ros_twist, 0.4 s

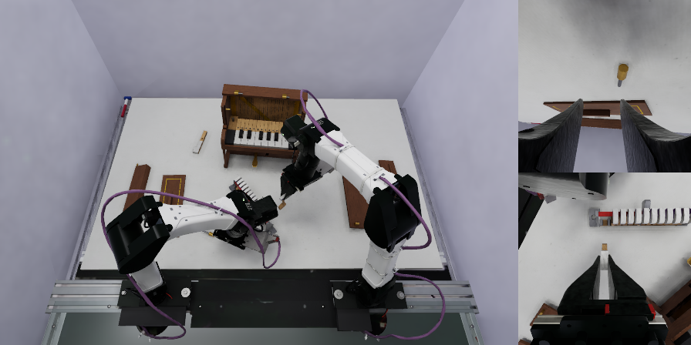R 252 -68 158, -9 12 -99, 81 58 0, 9. L 186 125 60, 20 19 -96, -92 37 -12, 34. Camera -159 19 971, 51 -1 -86, 1 -100 1

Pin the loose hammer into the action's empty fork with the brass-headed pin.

right_twist: {linear: {x: 0.000, y: 0.001, z: 0.000}, angular: {x: 0.00, y: 0.00, z: 0.00}}
right_gripper: {position: 0.000}
left_twist: {linear: {x: -0.007, y: 0.011, z: -0.012}, angular: {x: 0.08, y: 0.06, z: -0.02}}
left_gripper: {position: 0.035}
